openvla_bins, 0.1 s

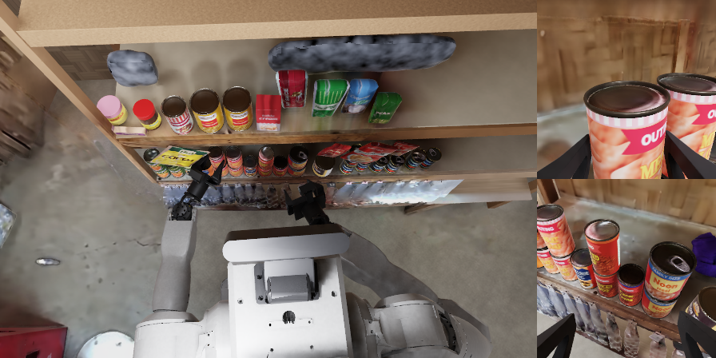R 92 28 1193, -38 -65 66, 91 -39 13, 79. L -182 -68 1291, 49 -85 19, 87 46 -15, 53. Camera 1346, 0 -30 -95

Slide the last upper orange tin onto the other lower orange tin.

128 128 128 128 128 128 226 128 128 128 128 128 128 194
